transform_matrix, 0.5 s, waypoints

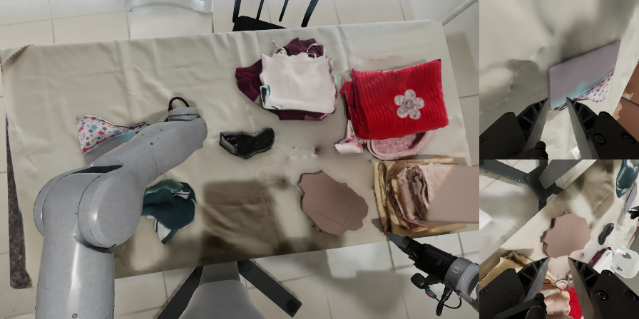R 114 -479 151, 43 38 -82, 53 64 56, 29. L 490 168 37, 18 49 -85, -10 87 48, 28. Camera 284 -33 901, 11 -7 -99, -11 -99 6
right matrix: -0.736 0.526 0.426 0.114 0.673 0.636 0.377 -0.479 -0.073 0.564 -0.822 0.151; gripper: 0.029
left matrix: -0.980 -0.096 0.176 0.490 0.003 0.870 0.494 0.168 -0.200 0.484 -0.852 0.037; gripper: 0.028

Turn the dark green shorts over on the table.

left matrix: -0.969 -0.203 0.143 0.484 -0.129 0.902 0.411 0.132 -0.213 0.380 -0.900 0.115; gripper: 0.029
